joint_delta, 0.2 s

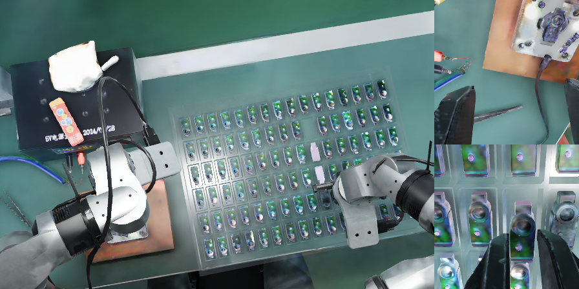R joints -87 -86 107 -16 -37 -46 37, 180 -224 31, -4 -1 -100, -2 100 -1, 12. L joints -121 57 -92 -22 -36 86 -77, 245 132 163, -2 11 -99, -98 -22 0, 40. Camera 142 -1 1101, 15 -3 -99, -17 -99 0

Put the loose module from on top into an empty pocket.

R511511503502485513492488 L500500500500500500500499
